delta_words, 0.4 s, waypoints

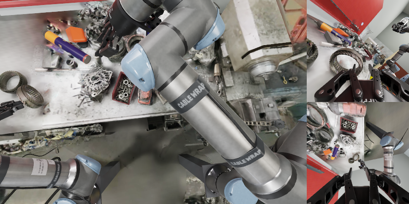R -136 439 259, -63 76 -14, 0 -18 -98, 48. L -608 804 154, 87 21 44, 46 -67 -58, 48. Camera 922, 4 98 21, 100 -5 0

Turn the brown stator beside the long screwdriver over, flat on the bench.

R right 1 tipaway 0 close 1 L left 25 up 40 away 5 tipnear 14 cw 20 tipleft 19 open 1
